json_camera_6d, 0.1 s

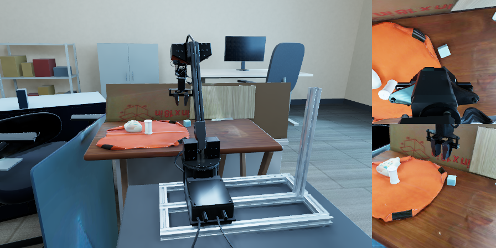R -18 -83 983, -1 95 31, 100 1 2, 22. Camera 316, 1 -95 -30
{"arm": {"position": [-0.018, -0.083, 0.983], "rotation": [-0.017, -0.306, 0.952, 1.000, 0.007, 0.020], "gripper": 0.022}}

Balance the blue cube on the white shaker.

{"arm": {"position": [-0.010, -0.079, 0.990], "rotation": [0.140, -0.295, 0.945, 0.990, 0.053, -0.130], "gripper": 0.031}}
